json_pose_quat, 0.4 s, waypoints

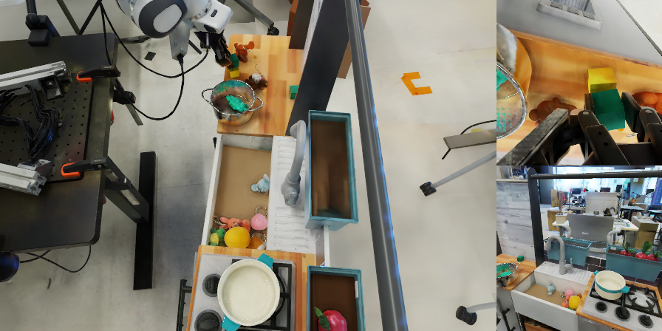R 639 261 61, 34 5 -94, -13 99 1, 31. Camera 647 -460 779, 3 45 -89, 100 -8 -1
{"arm": {"position": [0.639, 0.261, 0.061], "rotation": [0.174, -0.064, 0.982, 0.016], "gripper": 0.031}}

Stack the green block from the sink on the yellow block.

{"arm": {"position": [0.638, 0.260, 0.053], "rotation": [0.178, -0.062, 0.982, 0.018], "gripper": 0.000}}
